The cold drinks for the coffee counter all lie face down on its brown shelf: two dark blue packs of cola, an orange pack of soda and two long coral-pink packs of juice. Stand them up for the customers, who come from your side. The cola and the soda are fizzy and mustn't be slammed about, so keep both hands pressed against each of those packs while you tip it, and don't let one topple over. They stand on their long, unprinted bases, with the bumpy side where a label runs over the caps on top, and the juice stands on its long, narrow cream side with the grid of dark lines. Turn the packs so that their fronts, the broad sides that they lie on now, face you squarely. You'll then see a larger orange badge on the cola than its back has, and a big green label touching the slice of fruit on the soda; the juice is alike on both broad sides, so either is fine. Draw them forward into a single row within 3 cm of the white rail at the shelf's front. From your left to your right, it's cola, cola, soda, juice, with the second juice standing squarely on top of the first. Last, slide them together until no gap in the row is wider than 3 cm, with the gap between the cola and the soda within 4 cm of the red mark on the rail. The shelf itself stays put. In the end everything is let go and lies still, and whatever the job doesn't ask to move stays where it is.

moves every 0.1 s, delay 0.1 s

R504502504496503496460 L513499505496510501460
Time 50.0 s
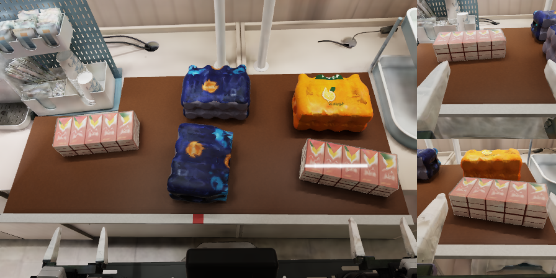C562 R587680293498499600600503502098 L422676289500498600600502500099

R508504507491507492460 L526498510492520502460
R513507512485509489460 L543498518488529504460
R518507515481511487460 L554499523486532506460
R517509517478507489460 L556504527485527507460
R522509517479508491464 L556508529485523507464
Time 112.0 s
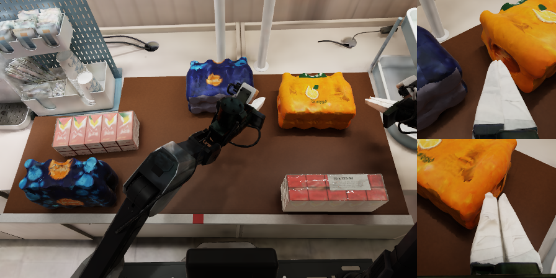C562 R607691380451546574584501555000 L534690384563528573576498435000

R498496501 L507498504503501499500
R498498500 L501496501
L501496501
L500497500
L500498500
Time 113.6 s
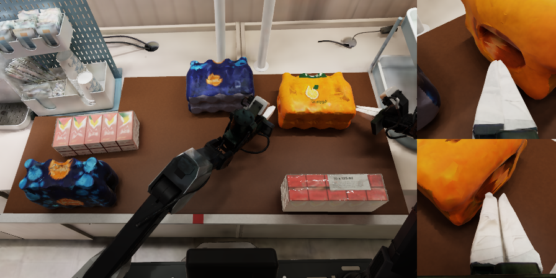C562 R605708384443547567576499565000 L544708388566525571573500432000

R474503496498491505500 L527496480500509500500
R467503494497489506500 L531496472500512500500
R463502490497487507500 L535493463500516499500
R459502486496486509500 L539493455499518499500
R461502479495486510500 L537494450498519501500
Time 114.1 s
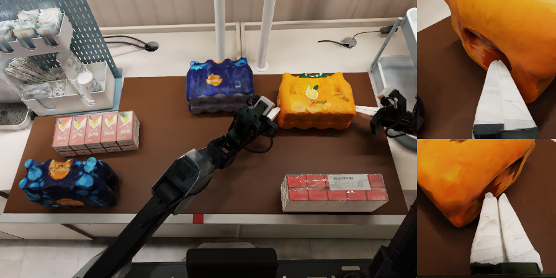C562 R603708384439547564571498570000 L547709387569527567570500428000

R462502473495486510500 L535493446497520501500
R462502468495486510500 L531493441497520502500
R462501465495487509500 L528494438497520502500
R459500461494487509500 L522493438497519502500
R458500460494486509500 L518493438497518502500
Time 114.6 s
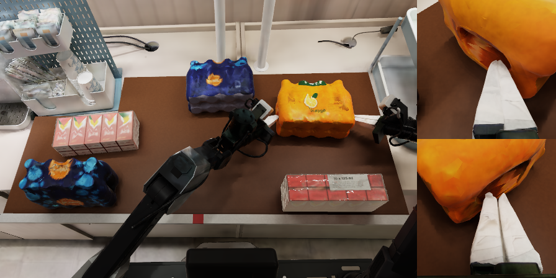C562 R600709375432546556563498578000 L544709378574535558562500421000

R453499460494484509500 L510492440498516502500
R450498462494484509500 L504492443498514501500
R444498464495482508500 L495492447498513501500
R440497466496480507500 L488492452499512500500
R433496468496479507500 L478491459500510499500
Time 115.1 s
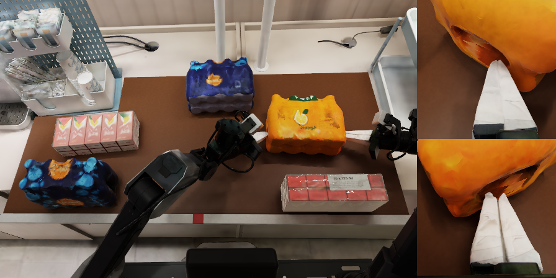C562 R590709361422546542547498588000 L534709364575543550555501417000

R429496470496478506500 L471490465500508499500
R424495474497476506500 L465491470500506498500
R422495477497476505500 L461490474501505497500
R421494482499478505500 L459490479501504497500
R421494485500479505500 L458490482501503498500
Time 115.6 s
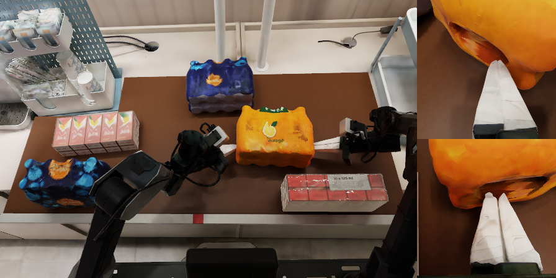C562 R565709352413547516518500598000 L509710355573547549556500417000

R424494487501481505500 L461489486502502497500
R427494489501483505500 L463489488502501496500
R435494491502486505500 L471489490502501496500
R440493492502488505500 L476489492502501497500
R500500500500500500500 L500500500500500500500
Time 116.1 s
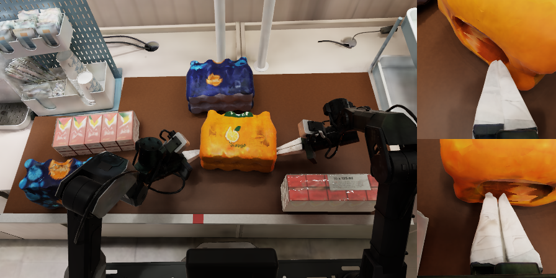C562 R541709350412547499499501600000 L485710351570548553561499421000

R500500500500500500500 L500500500500500500500
R504500500494504501500 L511496494501505498500
R498500502 L507497493501504498500
L506498496
L505498497
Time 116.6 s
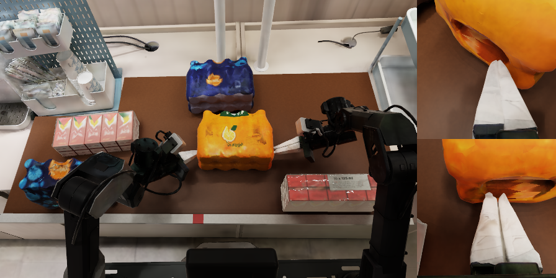C562 R540708350412547499499502600000 L483710351569547554562499422000

L505499497
L505498497
L505498498
L504499498
L504499499
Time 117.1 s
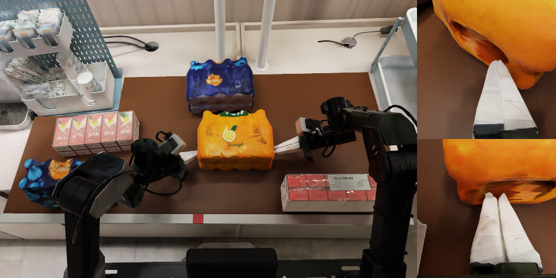C562 R540708350411546499500502600000 L484710351570547554561499421000

L503499499
L503498499
R496500501 L507496499501503499500
R493499502500500501500 L512494499501506499500
R487496500502499503500 L514490499502506498500
R481492496504498505500 L516486499504506497500
R475489494505495505500 L515483498506506496500
R468488492505493506500 L514480498507506495500
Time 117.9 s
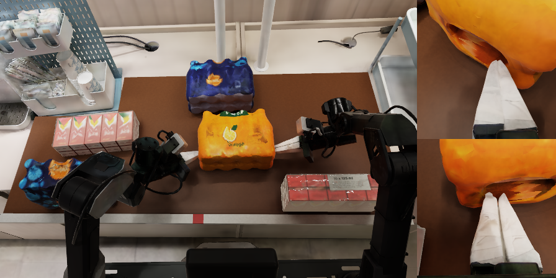C562 R540708351411545502504503600000 L485710350571548551559498419000

R460488493505491505500 L505481499506504495500
R454488492505488505500 L497482500506502495500
R449488492504486505500 L492483500506501496500
R447487492504486506500 L491483499505501496500
R448487491504487505500 L492484499504501496500
